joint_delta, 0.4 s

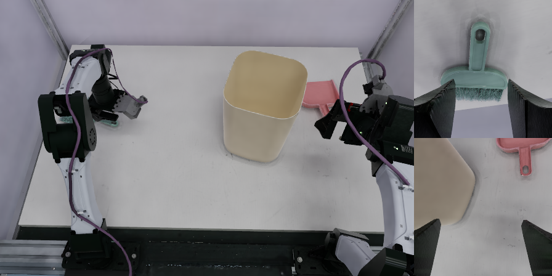R joints -14 59 48 -25 -25 4, 308 -310 203, 82 22 -53, 7 -95 -30, 96. L joints 4 129 107 -70 0 110, 435 372 59, -3 0 -100, -96 26 2, 60. Camera -173 12 956, 50 2 -87, 2 -100 -1

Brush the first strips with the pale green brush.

L499522447582498484495
